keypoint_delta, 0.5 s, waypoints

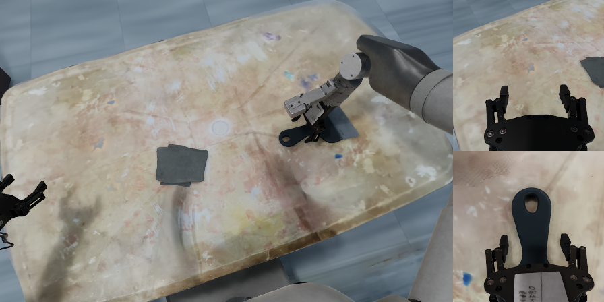R 225 784 421, -33 93 -15, -40 0 92, 70. L -429 611 193, 19 41 89, 98 0 -21, 69. Camera 820, 0 91 41, 100 0 0

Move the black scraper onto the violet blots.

R426497466580516533576517531 L501500500504500498496499501
